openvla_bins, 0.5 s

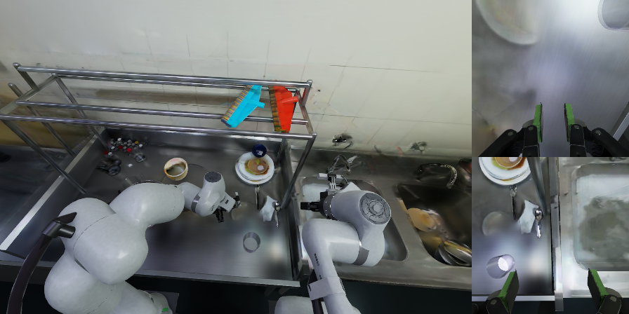R 316 197 769, 1 23 97, 100 5 -2, 87. L -86 323 1034, 2 71 71, 27 68 -69, 30. Camera 1096, 2 -67 -74

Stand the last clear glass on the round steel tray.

128 128 128 128 128 128 255 171 141 115 134 126 125 87
